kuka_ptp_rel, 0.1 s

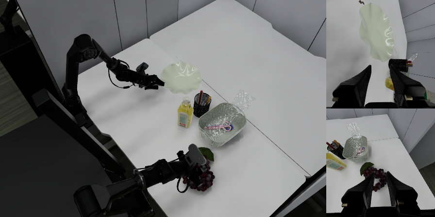R joints -3 53 -27 -2 22 2, 264 -329 219, 76 -6 -65, -10 -100 -2, 31. L joints -11 109 -40 27 -33 -86, 415 181 85, 73 -38 -56, 35 -51 79, 48. Camera -105 -611 1259, 32 46 -83, 82 -57 0

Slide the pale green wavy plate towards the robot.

R: GRIP(32.3)
L: PTP_REL {A1 0.59, A2 0.06, A3 -0.28, A4 0.70, A5 0.63, A6 -1.87}
L: GRIP(44.4)
